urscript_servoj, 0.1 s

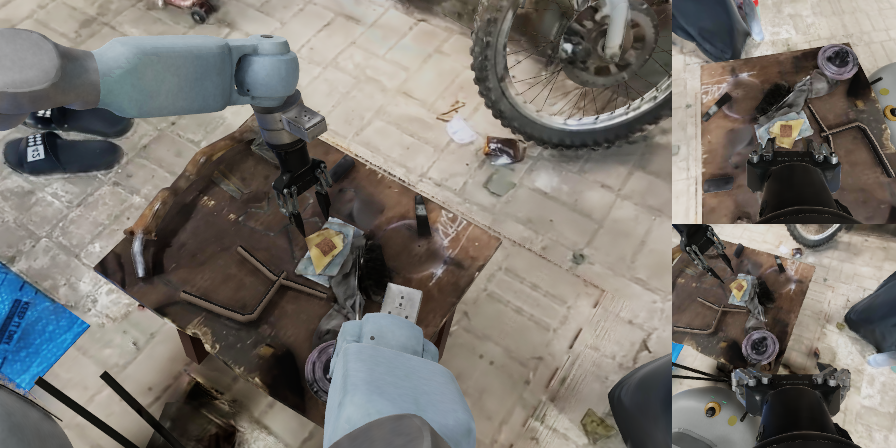R joints 95 52 -145 123 136 -20 12, 425 -249 158, 33 11 -94, 34 -94 0, 103. L joints -36 -79 91 -44 -49 8 66, 622 27 69, -7 -33 -94, -98 20 0, 50. Camera 52 -421 1094, 47 33 -82, 59 -81 1
servoj([1.6497, 0.9135, -2.5381, 2.1533, 2.3757, -0.3565, 0.2060]) # right
rq_move(3) # right
servoj([-0.6204, -1.3703, 1.5940, -0.7631, -0.8571, 0.1423, 1.1533]) # left
rq_move(132) # left

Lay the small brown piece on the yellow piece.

rq_move(0) # right
servoj([-0.7069, -1.2711, 1.5584, -0.8853, -0.8259, 0.1816, 1.1930]) # left
rq_move(29) # left
